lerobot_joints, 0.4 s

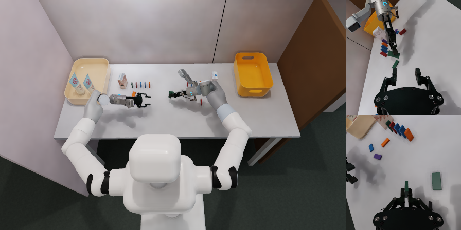R joints 65 27 -70 -56 74 44 31, 595 -56 73, 28 75 -60, 61 -62 -49, 6. L joints -58 42 68 -59 -30 -40 -56, 533 89 113, 13 -94 -31, -75 11 -65, 39. Camera -193 -46 1184, 50 -1 -87, -3 -100 -1
{"right_j1.pos": 64.7, "right_j2.pos": 27.3, "right_j3.pos": -70.5, "right_j4.pos": -55.9, "right_j5.pos": 74.3, "right_j6.pos": 44.3, "right_j7.pos": 30.7, "right_grip.pos": 9, "left_j1.pos": -58.1, "left_j2.pos": 42.0, "left_j3.pos": 68.1, "left_j4.pos": -59.2, "left_j5.pos": -29.6, "left_j6.pos": -39.7, "left_j7.pos": -56.5, "left_grip.pos": 56}

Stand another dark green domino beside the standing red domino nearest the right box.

{"right_j1.pos": 58.2, "right_j2.pos": 31.2, "right_j3.pos": -63.6, "right_j4.pos": -67.0, "right_j5.pos": 78.7, "right_j6.pos": 40.4, "right_j7.pos": 4.2, "right_grip.pos": 0, "left_j1.pos": -59.7, "left_j2.pos": 44.3, "left_j3.pos": 69.2, "left_j4.pos": -56.9, "left_j5.pos": -33.1, "left_j6.pos": -26.2, "left_j7.pos": -60.5, "left_grip.pos": 54}
